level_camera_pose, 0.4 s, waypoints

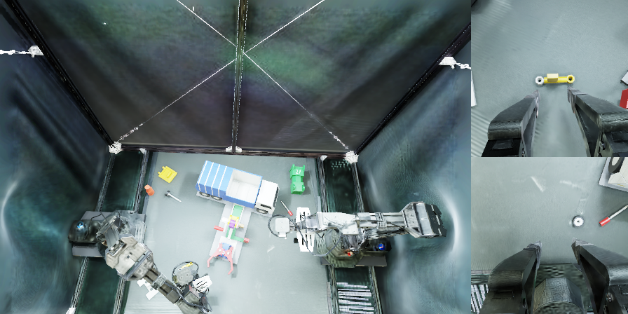R 258 1067 204, -17 98 1, 3 0 100, 32. L -157 1200 75, -34 69 64, 88 0 47, 31. Camera 1257, 3 90 44, 100 -3 0
R565767301483598501503500600032 L461800269466569564588500547031

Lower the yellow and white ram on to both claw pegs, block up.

L457808276466570562588500547032
